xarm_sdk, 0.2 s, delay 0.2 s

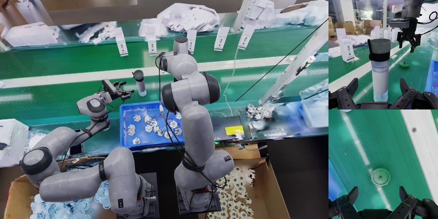R 664 -164 121, 0 0 -100, 91 -41 0, 89. L 612 167 162, 54 -80 -26, -83 -56 0, 89. Camera -140 -3 1189, 48 -3 -88, -10 -100 -2
right.set_servo_cartesian([663.9, -164.4, 121.0, -179.9, 0.1, 65.8])
right.set_gripper_position(844)
left.set_servo_cartesian([612.1, 166.5, 162.2, 179.2, -74.8, -55.1])
left.set_gripper_position(850)

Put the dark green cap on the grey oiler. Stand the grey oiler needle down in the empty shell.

right.set_servo_cartesian([663.5, -167.8, 79.4, -180.0, 0.0, 65.7])
right.set_gripper_position(850)
left.set_servo_cartesian([636.8, 134.6, 147.0, 179.2, -74.7, -55.0])
